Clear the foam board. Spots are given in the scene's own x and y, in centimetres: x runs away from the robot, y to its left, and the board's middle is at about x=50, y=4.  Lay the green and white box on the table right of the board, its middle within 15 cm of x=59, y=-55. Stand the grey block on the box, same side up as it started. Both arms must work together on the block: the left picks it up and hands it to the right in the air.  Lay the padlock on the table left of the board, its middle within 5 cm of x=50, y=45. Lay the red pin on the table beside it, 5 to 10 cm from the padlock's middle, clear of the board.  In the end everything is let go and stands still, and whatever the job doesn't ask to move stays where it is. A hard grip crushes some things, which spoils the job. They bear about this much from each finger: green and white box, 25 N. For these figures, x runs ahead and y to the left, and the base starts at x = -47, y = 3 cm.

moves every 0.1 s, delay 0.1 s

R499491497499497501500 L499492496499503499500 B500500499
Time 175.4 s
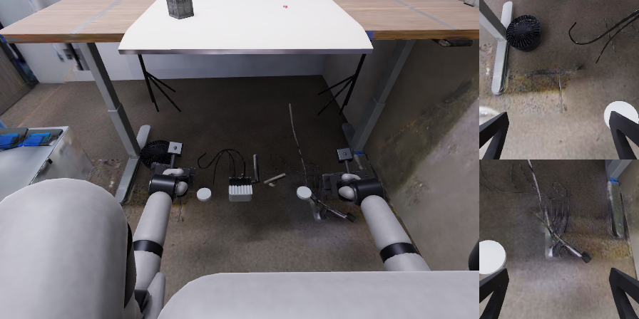C546 R590660381515568571598478500089e577604266 L446655386486564575598521500089e457603268

R499482494499493501500 L498482494499507499500
R497467489498487503500 L495468488497513497500
R497459484496483504500 L493462482495517496500
R496450480495480504500 L489453478495520497500
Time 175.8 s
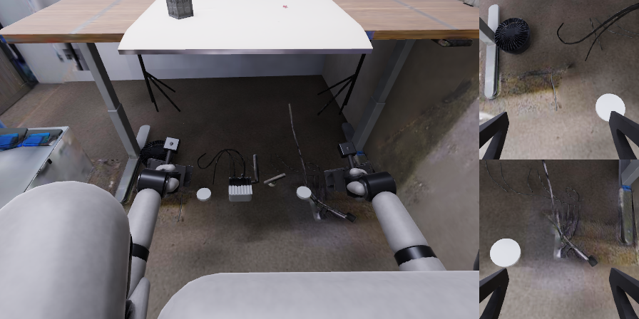C546 R586651379502570571598484513089e584602262 L446647382498567574598517487089e449602264

R499445479495478503500 L491449475494522496500
R496443479495477504500 L492448473493523496500
R497444478495477504500 L492447473494524496500
R497450480495480504500 L495454475494521497500
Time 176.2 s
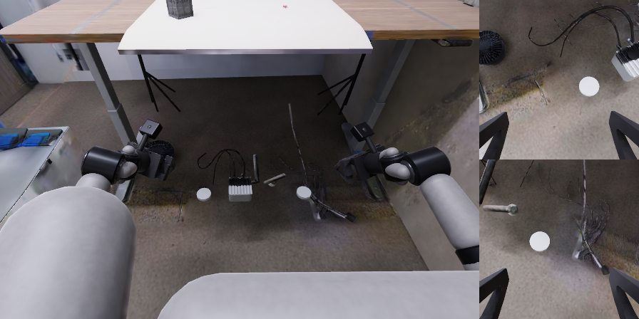C546 R583625370471573562588495547089e602591257 L442623372528572564588506454089e429590257

R497455482496482503500 L496462477494518498500
R497470487497487502500 L500475483495514498500
R499478492498491500500 L499483488497510498500
R499491496498496500500 L502492494499505499500
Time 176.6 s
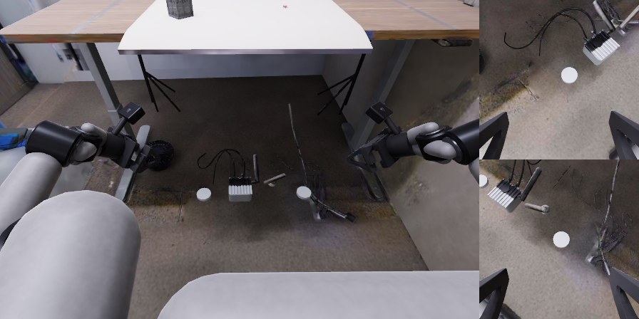C546 R581612364457574552577501563089e611582256 L440611365542574553578501438089e420580254

R500495499 L503497497
R502497501 L504499499
R502498501 L503499500
R502498501 L503499500
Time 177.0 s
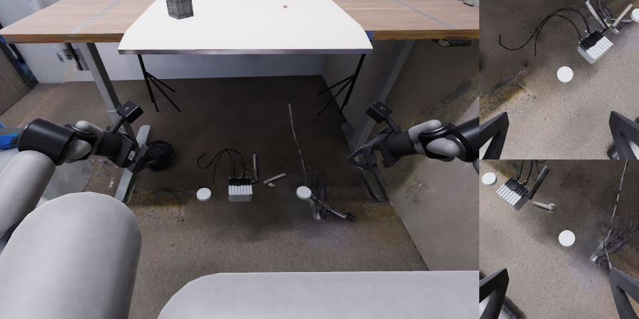C546 R581611364456574551577502564089e612581256 L440611365542574552578500437089e419579254

R502498501 L502498500
R502498500 L502498500
R501499500 L502499500
hold
hold
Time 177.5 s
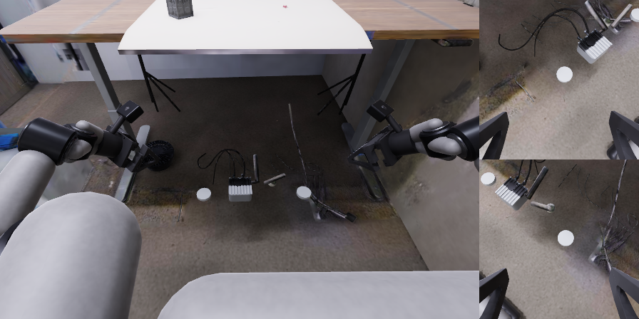C546 R581611364456574551577501564089e613580256 L440611365542574552577500437089e418578254

R499493500e500493499 L501493500e499492500
R500486500e500486499 L501486500e499485500
R502481501e499481499 L498482501e501481500
R503480502e496479498 L496479502e504479500
R501480501e495477497 L497477501e505476499
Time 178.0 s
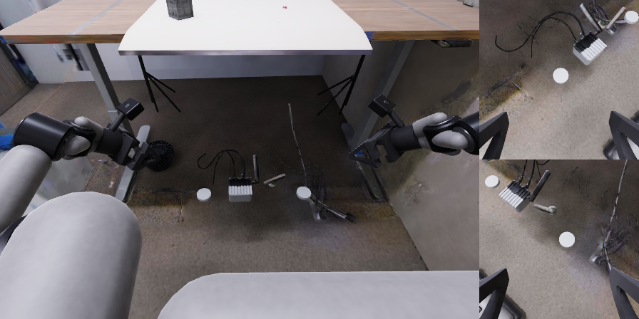C546 R582606364457574551577501564089e614577257 L441607364543574551577499436089e417575254

R500479500e495476497 L498477501e505475499
R500480500e495477497 L498478501e506476499
R501479500e494475497 L497477501e506475499
R500478500e495475497 L498477501e505475499
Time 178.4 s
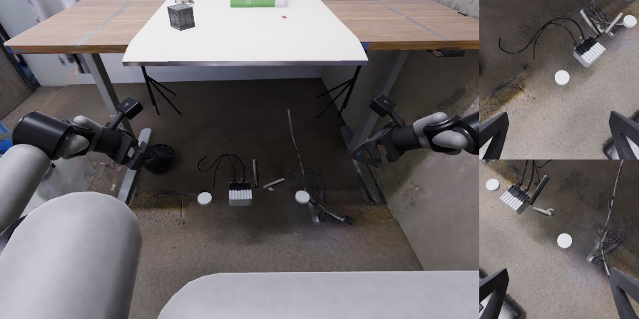C545 R581604366457575551576500565089e614576259 L440605365542574552578500437089e417574255

R498480499e496476497 L500477501e504476500
R499481500e496477497 L499479501e505477499
R501479500e495476497 L498478501e505476499
R500479500e496476497 L499478500e505476499
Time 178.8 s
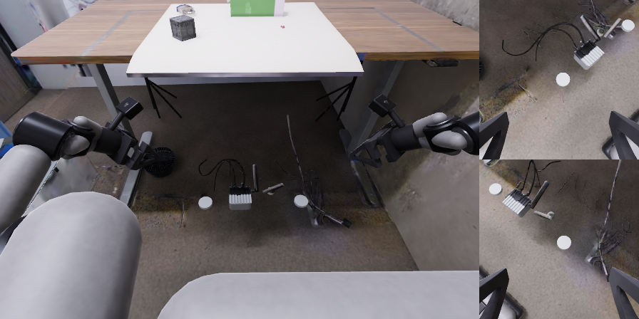C546 R580607364456574550576501565089e614578257 L440607362542574552578500437089e418576252

R500481500e495477497 L499480500e505477499
R501479500e495475497 L498478501e505475499
R500478500e496475497 L498477501e505475499
R500481500e495477497 L499479500e505476499
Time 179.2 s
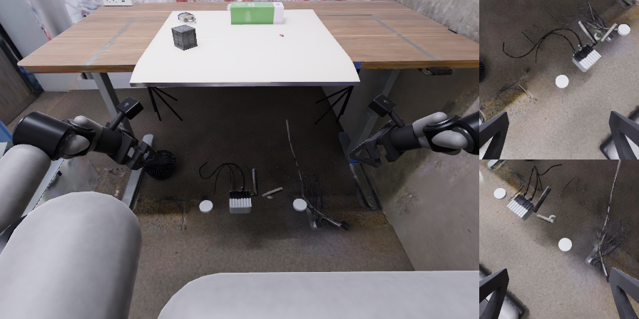C546 R580608367455574550575502566089e614578260 L441609365543574552577499437089e418576255

R502479500e494475496 L498478501e506475499
R500478500e495475497 L497477501e505475499
R498480499e496476497 L499477501e504476500
R500481500e495477497 L499479501e505477499
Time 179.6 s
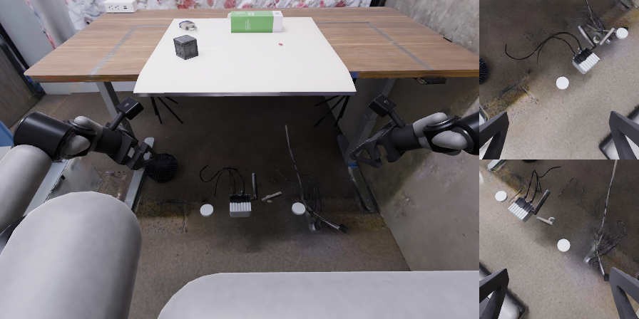C546 R579607364455574550576501565089e613578257 L440608363543574552578499437089e417576253

R501479500e495476497 L498478501e505475499
R499479500e496476497 L499477500e504475499
R500481500e495477497 L499479500e505477499
R501480500e495475497 L497478501e506475499
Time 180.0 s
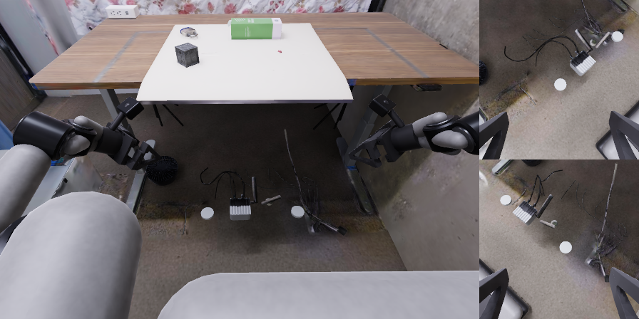C546 R577605367456574551576500565089e611576259 L437606365542574552578500437089e414574255

R500479500e496475497 L497477501e505475499
R498480499e496477497 L500478501e504476500
R499481500e496478497 L499480500e504477500
R501479501e495476497 L498477501e505476499
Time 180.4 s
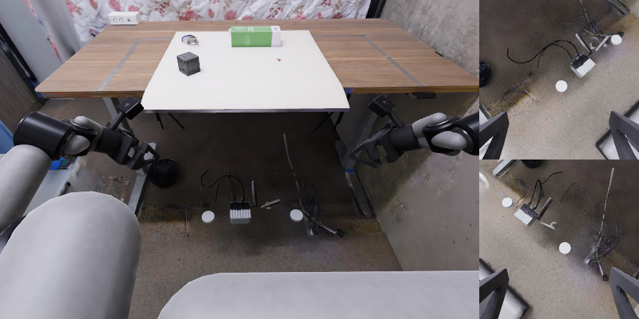C545 R581607362457574551577501564089e614578255 L441608363543574552577500436089e417576252

R500479500e496476497 L498477501e504476500
R499481500e496477497 L499479501e505477499
R501479500e495475497 L498478501e505475499
R500478500e496475497 L498477500e504475499
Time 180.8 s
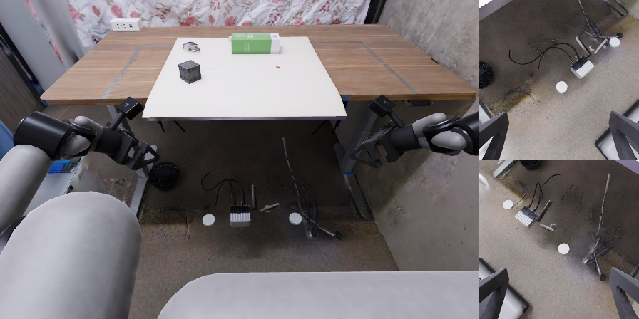C545 R577609369456574550576501565089e611580262 L437610368542574552578500437089e415578257

R500480500e495477497 L498479500e505477499
R502479501e494475497 L497478501e505475499
R501478501e495475497 L498477501e505475499
R498480499e496477497 L500477500e504476499
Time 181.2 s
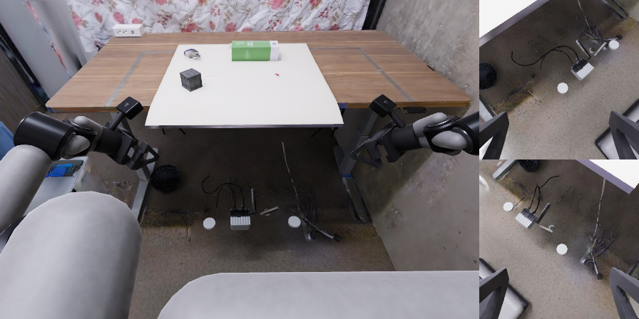C546 R581604367456575550576500565089e614575260 L440605365541574553578501438089e418574254

R499481500e496478497 L499479500e504477499
R501480500e495476497 L498478501e505475499
R500480499e496476497 L498478501e504476499
R499481500e495477497 L498480500e505477499
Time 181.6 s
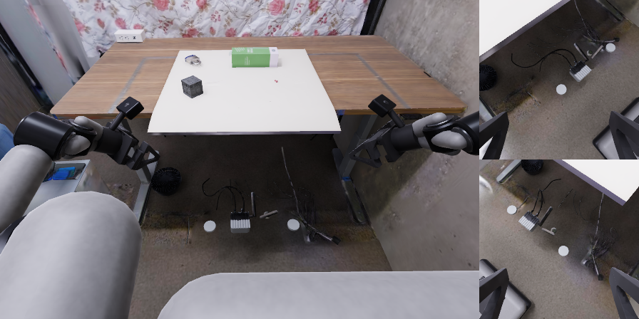C546 R580605364456574550576501565089e613577256 L441606363543574552577500436089e417575253

R501479501e495475497 L497478500e505476499
R500478500e496475497 L498477501e504476499
R501480500e495477496 L498479501e505477499
R502479500e495475496 L498478500e505475499
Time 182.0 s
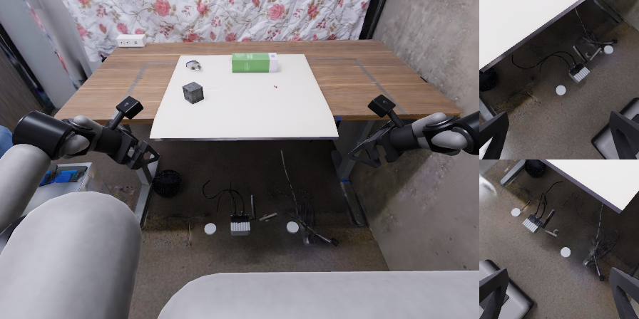C546 R580608365456574550576501565089e613579258 L440608365543574552577500437089e417577254

R500479500e495475497 L499478500e505475499
R501481500e495477497 L499479500e505476499
R502479501e494475497 L497478501e506475499
R500478500e495475497 L497477502e505475499
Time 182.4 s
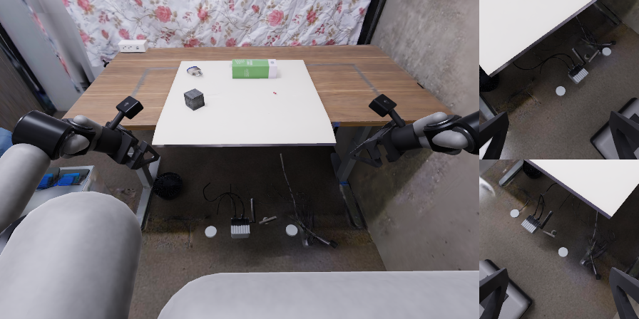C546 R581609368457575551576500565089e614580261 L440609366542574552578500437089e417578256

R498481499e496477497 L500479501e504477499
R499489500e495485497 L500488500e505485499
R501494501e495490497 L499493500e505490499
Re496495497 L498498500e505495499
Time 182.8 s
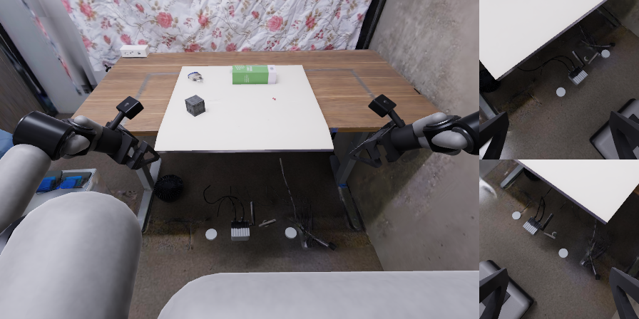C545 R580609368456574550576501565089e614581261 L440610366542574552578500437089e418579256

Re496497497 L498499501e505497499
Re496498497 L497499501e505497499
Re495498497 L498500501
Re496497497
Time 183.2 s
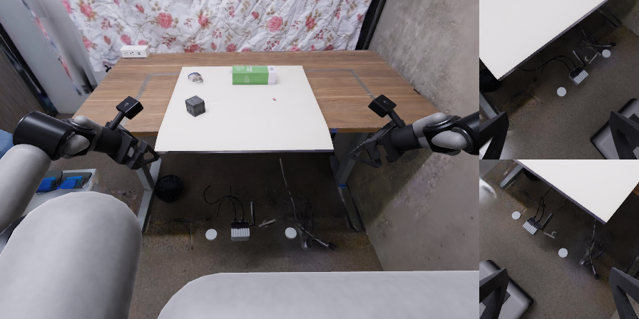C545 R583608368456575550576500565089e617579261 L442609366542574552578500437089e420577255

Re496497497
Re496497497
Re496497497
B505500500
B510499500
B515499500
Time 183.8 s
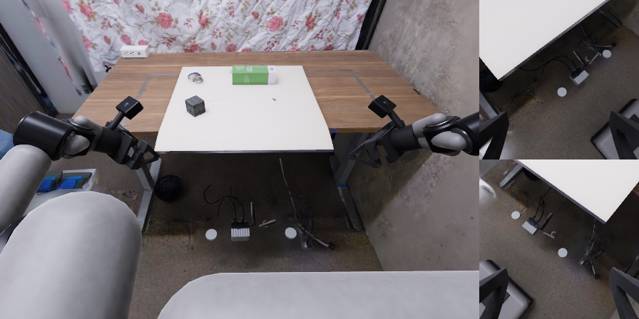C545 R583609368456575550576500565089e617579262 L442609366542574553578500438089e420577256

B518499500
B519499500
B519499500
B519499500
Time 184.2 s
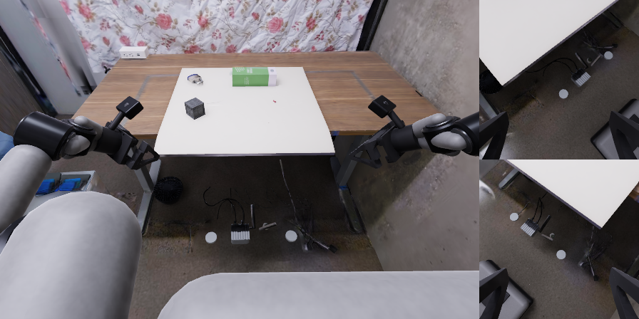C545 R580609364457575551577500564089e612580256 L439610364542574552577500436089e416578254

B519498500
B519498500
B519498500
B520498500
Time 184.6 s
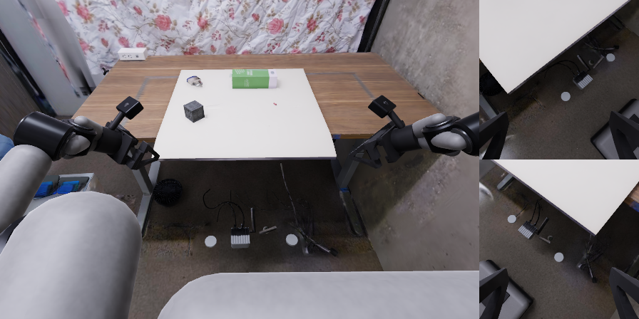C545 R580607365457575551577500564089e612578257 L439607365542574552577500437089e416576254

B520498500
B520498500
B519498500
B519498500
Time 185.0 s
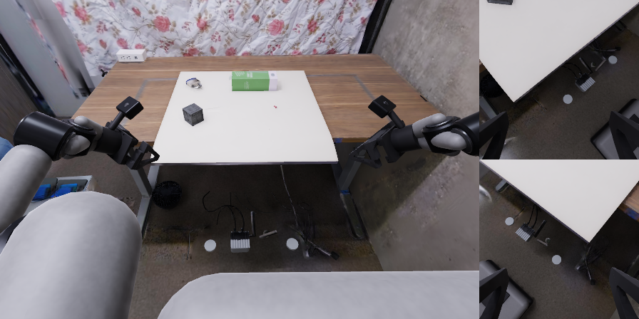C546 R579611366457575551577500564089e612582258 L439611366542574552577500437089e415580255

B519498500
B519498500
B519498500
B519498500
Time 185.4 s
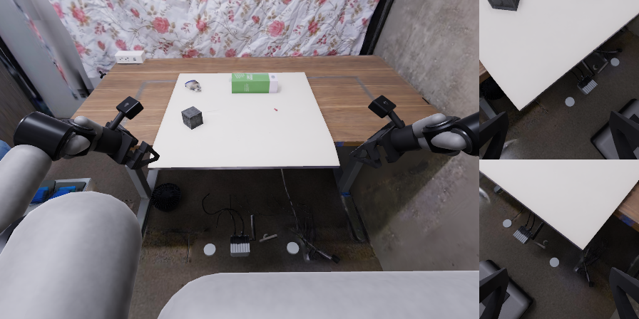C545 R581605363457575551576500565089e613576255 L440605362542574552577500437089e417574252

B519498500
B519498500
B520498500
B520498500
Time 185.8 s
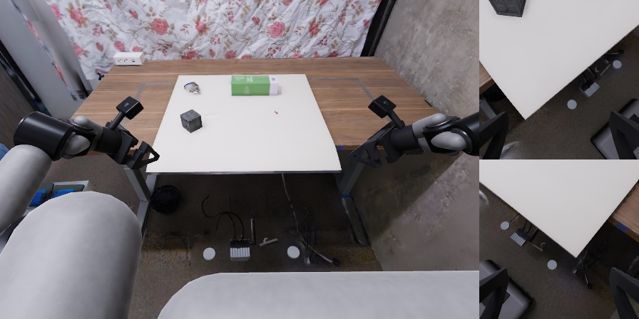C545 R577606366457575551577500564089e609576259 L436606366542574552577500437089e413575256

B520499500
B519499500
B519498500
B519498500
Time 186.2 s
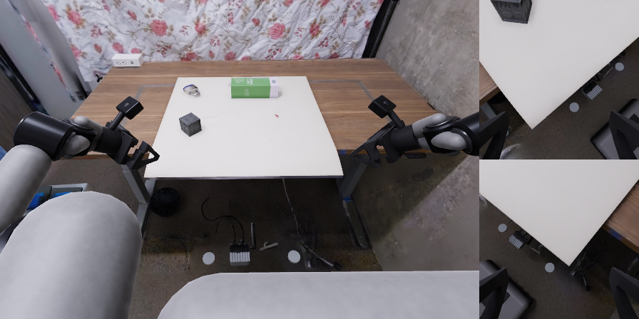C545 R579605366457575551577500564089e612576259 L439605367542574552577500436089e415574256

B519498500
B519498500
B520498500
B519498500
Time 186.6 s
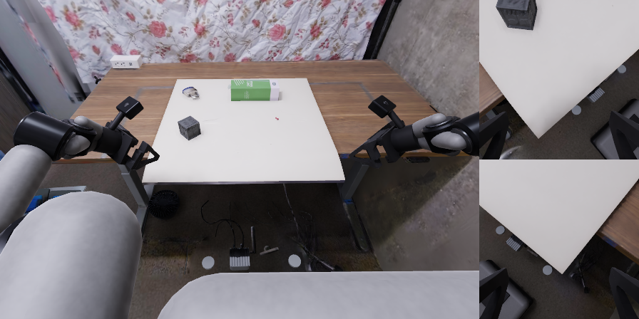C546 R578608364457575551577500564089e610579256 L438608364542574552577500436089e414577254

B520498500
B519498500
B519498500
B519498500
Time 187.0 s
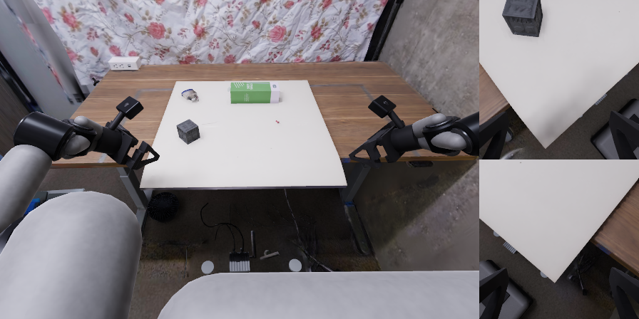C546 R576610368456575550576500565089e609581261 L435611367542574552578500437089e413579256

B519498500
B520498500
B520498500
B520498500
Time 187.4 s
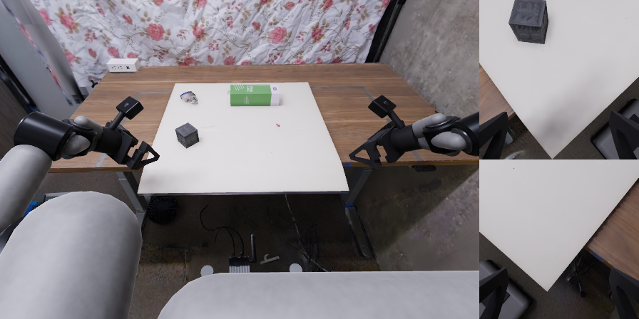C545 R579606366457575551577500564089e610577258 L438606367543574552577500436089e414575257

B519498500
B519498500
B519499500
B519499500
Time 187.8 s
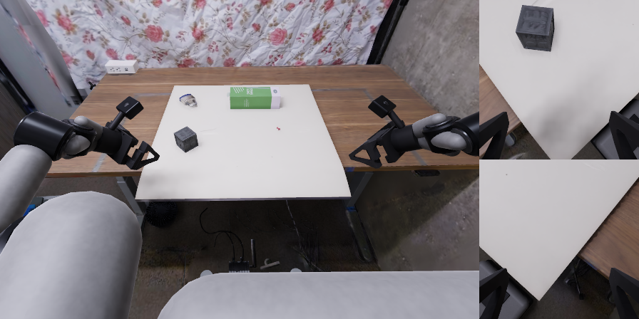C546 R580608366457575551576500565089e613579259 L439609365542574552578500437089e417577255

B520498500
B520498500
B519498500
B519498500
